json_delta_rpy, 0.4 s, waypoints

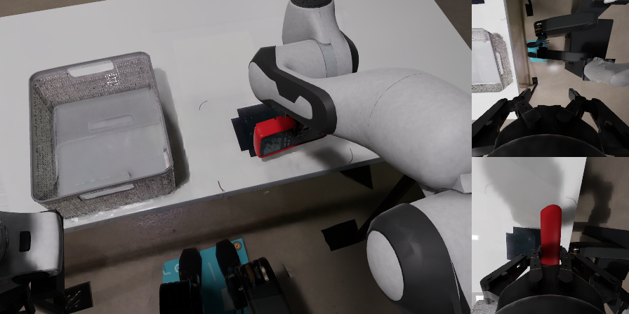R 673 -228 107, -8 -1 -100, -99 -15 8, 37. L 327 256 318, 0 1 -100, -100 -2 0, 85. Camera 148 20 901, 50 -11 -86, -21 -98 0

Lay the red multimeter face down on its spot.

{"right": {"position": {"x": -3.4, "y": -0.3, "z": -1.2}, "rotation": {"roll": 8.1, "pitch": -10.3, "yaw": 13.1}, "grip": 0.00}}
